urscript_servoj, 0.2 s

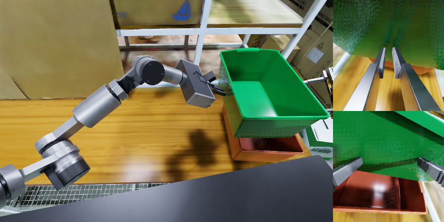R joints 122 -43 -49 -68 90 129 -90, 420 -496 262, 34 83 -43, 92 -20 34, 92. L joints -138 -123 143 -58 -48 54 29, 502 -277 251, 3 -87 -49, -100 -2 -2, 11. Torso joints 654. Base. Head -10 52. Camera 143 -10 655, 60 -11 -79, -18 -98 0
servoj([2.1245, -0.7564, -0.8515, -1.1930, 1.5638, 2.2593, -1.5774]) # right
rq_move(0) # right
servoj([-2.4104, -2.1551, 2.4933, -1.0081, -0.8422, 0.9349, 0.4990]) # left
rq_move(224) # left
set_torso([0.654])
set_base([0.000, 0.000, 0.0000])
set_head([-0.1743, 0.9074])

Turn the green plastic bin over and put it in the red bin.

servoj([-2.4104, -2.1560, 2.4920, -1.0054, -0.8429, 0.9347, 0.5013]) # left
rq_move(221) # left
set_base([0.000, -0.010, -0.0152])
set_head([-0.1726, 0.9048])
